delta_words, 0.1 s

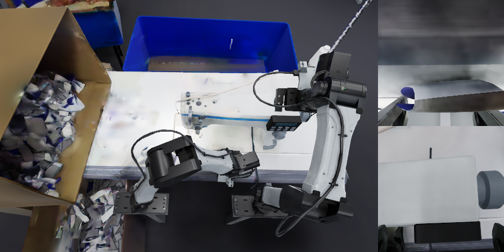R 327 568 390, 3 86 50, 100 -1 -5, 98. L 148 875 331, 2 79 61, -100 0 3, 63. Camera 889, 0 88 47, 100 0 0

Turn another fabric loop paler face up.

R right 0 L left 3 down 5 near 5 tipnear 2 close 6
